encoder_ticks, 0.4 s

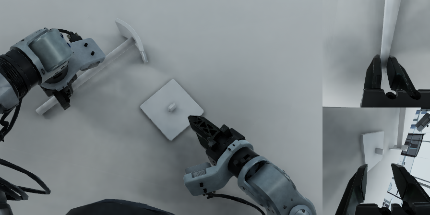R joints -22 -9 -3 -7 -66 -52 51, 277 -18 55, 46 71 -54, 30 45 84, 39. L joints -90 59 -89 23 -61 72 -32, 281 244 19, -6 4 -100, -59 -81 0, 10. Camera 116 4 691, 27 8 -96, 27 -96 0
1795,1941,2015,1966,1294,1457,2627,39,1026,2721,1031,2315,1351,2862,1688,10

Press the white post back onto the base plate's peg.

1795,1941,2015,1966,1294,1457,2627,40,974,2765,1054,2249,1323,2914,1694,0
